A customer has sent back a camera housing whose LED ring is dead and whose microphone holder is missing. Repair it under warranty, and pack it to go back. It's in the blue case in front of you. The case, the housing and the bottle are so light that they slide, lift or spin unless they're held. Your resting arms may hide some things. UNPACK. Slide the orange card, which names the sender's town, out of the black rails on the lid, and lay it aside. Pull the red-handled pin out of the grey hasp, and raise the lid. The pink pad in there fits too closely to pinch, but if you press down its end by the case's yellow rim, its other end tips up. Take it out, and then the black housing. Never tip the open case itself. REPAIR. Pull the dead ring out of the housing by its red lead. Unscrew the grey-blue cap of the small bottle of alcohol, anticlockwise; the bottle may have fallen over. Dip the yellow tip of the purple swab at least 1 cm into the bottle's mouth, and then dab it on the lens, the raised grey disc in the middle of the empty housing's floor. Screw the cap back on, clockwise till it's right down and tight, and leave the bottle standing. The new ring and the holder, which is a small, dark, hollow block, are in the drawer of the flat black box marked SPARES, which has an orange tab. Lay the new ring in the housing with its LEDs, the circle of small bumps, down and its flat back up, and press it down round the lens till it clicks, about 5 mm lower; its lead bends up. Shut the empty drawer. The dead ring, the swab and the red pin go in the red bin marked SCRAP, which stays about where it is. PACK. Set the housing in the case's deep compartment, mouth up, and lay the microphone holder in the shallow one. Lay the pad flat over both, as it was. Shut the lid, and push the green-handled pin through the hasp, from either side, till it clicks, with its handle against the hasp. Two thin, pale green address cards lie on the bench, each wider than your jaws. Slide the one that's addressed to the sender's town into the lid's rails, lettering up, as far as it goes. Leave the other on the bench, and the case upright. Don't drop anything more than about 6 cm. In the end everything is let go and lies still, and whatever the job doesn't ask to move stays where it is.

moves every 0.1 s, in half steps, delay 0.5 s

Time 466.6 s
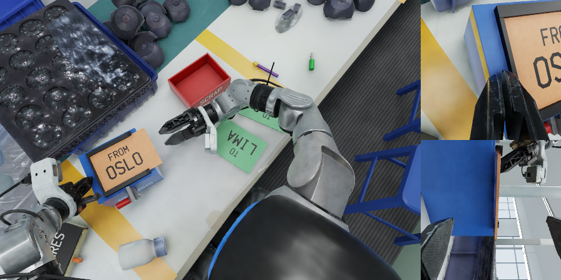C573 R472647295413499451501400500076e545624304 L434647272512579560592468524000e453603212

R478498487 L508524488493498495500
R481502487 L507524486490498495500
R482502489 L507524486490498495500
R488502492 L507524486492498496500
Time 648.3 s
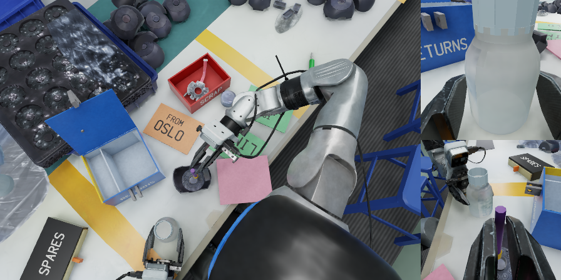C573 R491639274436527428425501566008e558602309 L476661247510503599599500490055e473626178

R497500505500502500492e500500500
R488504523504512499492e504498499
R475506550512526495492e509496498
R465510579518542490492e512492495
R460510605524552488492e515488496
R463504626528560489492e516486494
R471496645532566488492e516484494
R483488659535570489492e518480493
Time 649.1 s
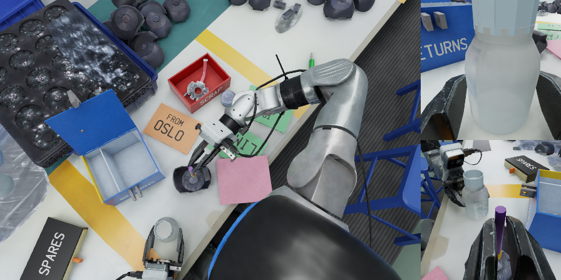C573 R489639277432529433429499571008e559602308 L476661247510503599599500490055e473626178

R497476663538570489492e515480493
R510466660538568489492e515480493
R522458649538564492492e512478492
R530452632535558494492e510480494
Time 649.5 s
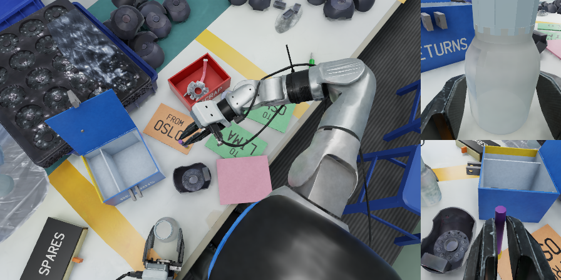C573 R483641294418541460453492588008e561600308 L476661247510503599599500490055e473626178

R532454609529548494492e508482494
R529458583525538495492e505486496
R519468557517524496492e503490497
R512484532509512498492e502496499
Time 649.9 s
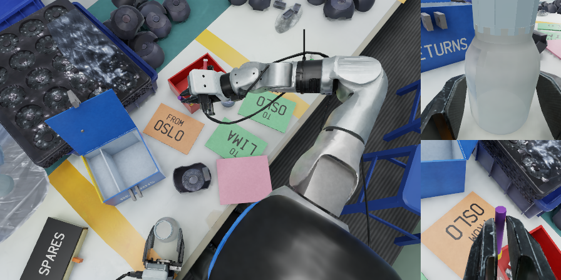C573 R483637324415552510494472596008e564597306 L476661247510503599599500490055e473626178

R506490516506506500492
R503492513
R503492510
R502492509
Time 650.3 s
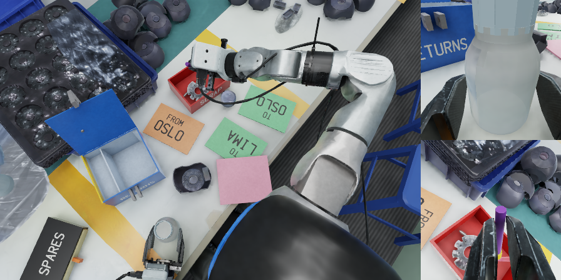C573 R488632338422551535514460591008e565594305 L476661247510503599599500490055e473626178

R502492509
R501494507
R502498506
R501500504
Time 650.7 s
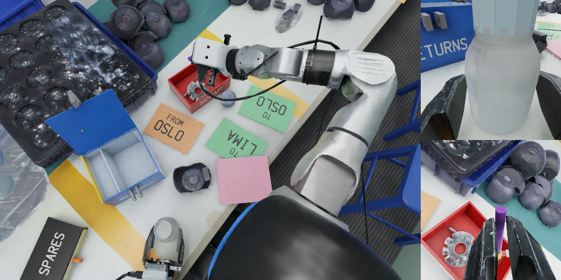C573 R489631340423551539517458589008e566594305 L476661247510503599599500490055e473626178

hold
hold
hold
hold
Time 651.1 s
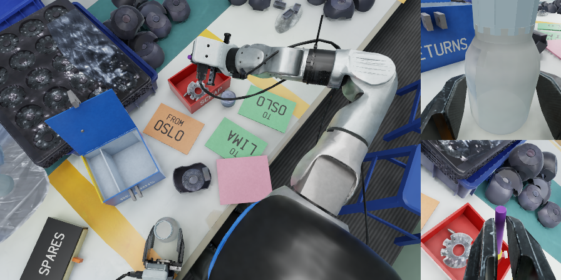C573 R489630340423551539517457589008e566594305 L476661247510503599599500490055e473626178

R500514500
R500524500
R500532500
R500534500
R499534498
R499534498
R499534498
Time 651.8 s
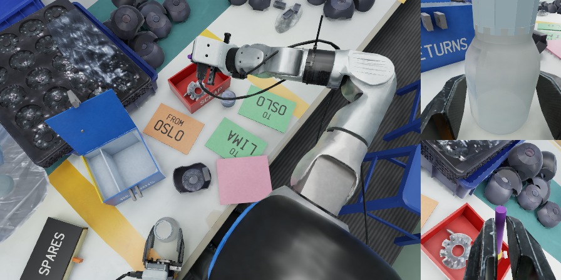C573 R489631341423550539518458589008e566595305 L476661247510503599599500490055e473626178

R500524500
R500524500
R499526498
R497532497
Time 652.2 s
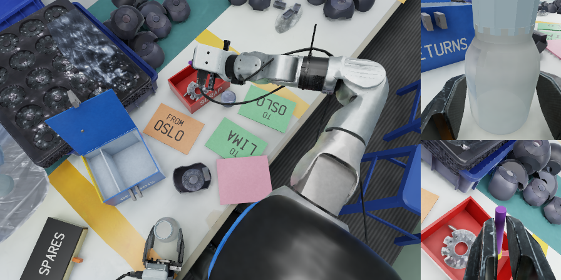C573 R489637341423551540518458589008e565599306 L476661247510503599599500490055e473626178

R497532497
R497532497
R499534498
R499530498
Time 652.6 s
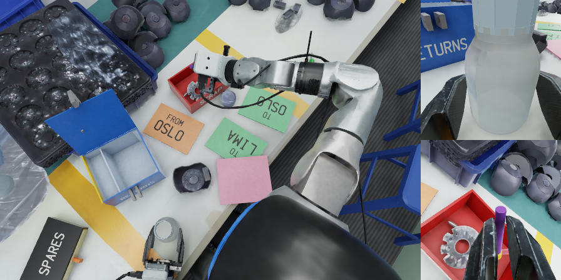C573 R489642341424551540519458589008e565603306 L476661247510503599599500490055e473626178

R497520497
R498512494
R498506494500496500522
R498504494500496500522
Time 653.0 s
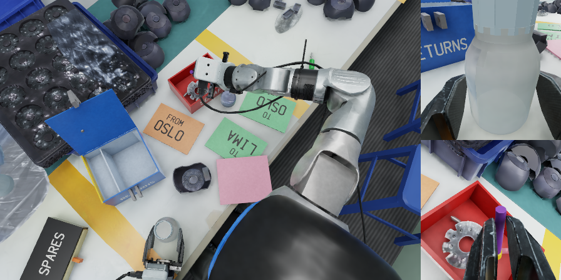C573 R489648341424551540519458589008e564607305 L476661247510503599599500490055e473626178

R496502493500496500516
R495502491
R496502493
R496502493
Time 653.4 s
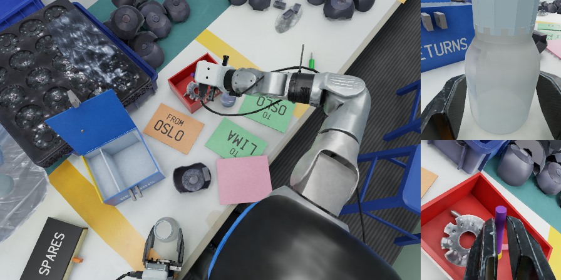C573 R489651342424550541519457588013e564610305 L476661247510503599599500490055e473626178

R496502493
R498488494
R499476496
R500468500
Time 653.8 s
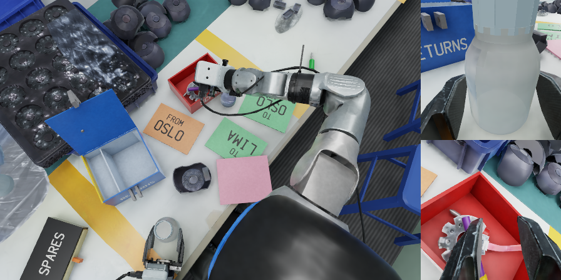C573 R489652342424551541518457588029e564610305 L476661247510503599599500490055e473626178

R501466502
R501466502
R502466499498502501527
R501466502498502501527
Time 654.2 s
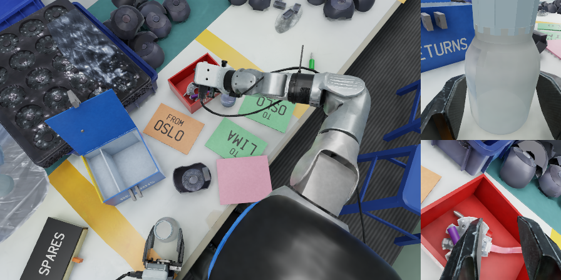C573 R489651341423550539517456588029e564609305 L476661247510503599599500490055e473626178

R501466502498502501514
R503472503
R501486502
R501496502
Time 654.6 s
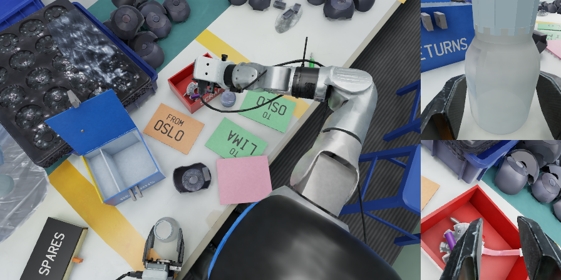C573 R488644341423550539516456588041e564605306 L476661247510503599599500490055e473626178

hold
hold
hold
hold
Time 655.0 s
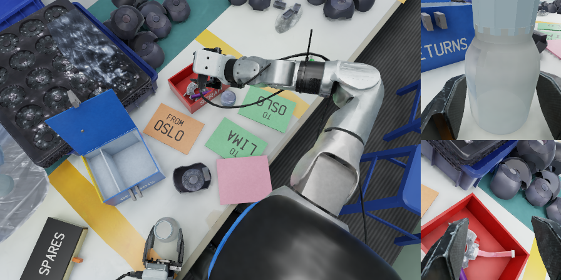C573 R488640341423550539517456588055e565601306 L476661247510503599599500490055e473626178

hold
hold
hold
R498498501e498498501
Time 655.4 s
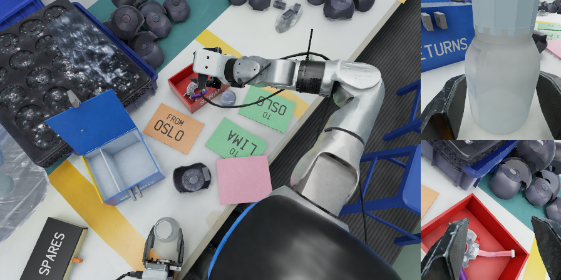C573 R488639341423550540517456588055e565601306 L476661247510503599599500490055e473626178

R491492502506496500500e497498503
R483482504512488505500e493500504
R474476504521480506500e491502505
R463466500528474508500e485502507
R455464491533466508500e481502508
R453468479539458506500e479500510
R454476468544450502500e477500509
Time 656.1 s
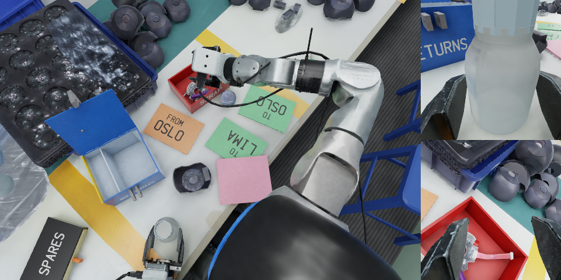C573 R487638341421548539516455588055e564601306 L476661247510503599599500490055e473626178

R458486454547444494500e472498511
R464500442551438486500e472496511
R474518433553432479500e469494510
R490538430553428470500e467492510
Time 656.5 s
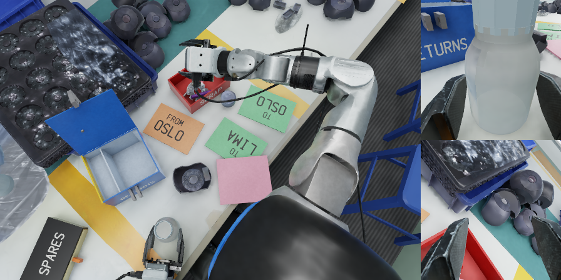C573 R479630340412536531504440580055e561601308 L476661247510503599599500490055e473626178

R508560433554428462500e468488509
R530578440554428452500e468486509
R552590456554430443500e468484506
R576594475551434436500e468482506
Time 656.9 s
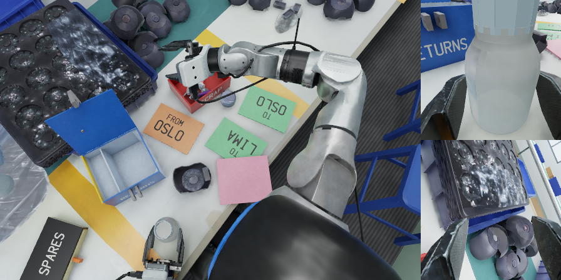C573 R472627332406532511480421558055e557600309 L476661247510503599599500490055e473626178

R593592495550440432500e470480505
R609582515546448427500e473480502
R618570531541454428500e476480502
R622550541537462429500e477480501
